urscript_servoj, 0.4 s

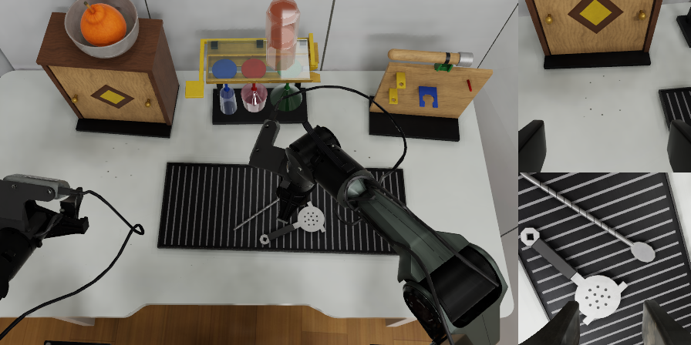R joints 34 102 -79 -5 61 -32, 322 -101 170, 15 6 -99, 93 -36 12, 35. L joints 12 49 -29 -35 24 43, 275 303 258, 81 -11 -57, -14 -99 -1, 69. Camera -2 -38 1001, 39 0 -92, 0 -100 0
servoj([0.6018, 1.7838, -1.3739, -0.0822, 1.0715, -0.5591]) # right
rq_move(165) # right
servoj([0.2076, 0.8623, -0.5026, -0.6051, 0.4275, 0.7553]) # left
rq_move(79) # left

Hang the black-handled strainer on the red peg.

servoj([0.6836, 1.7620, -1.3082, -0.0726, 1.1101, -0.8314]) # right
rq_move(166) # right
rq_move(77) # left
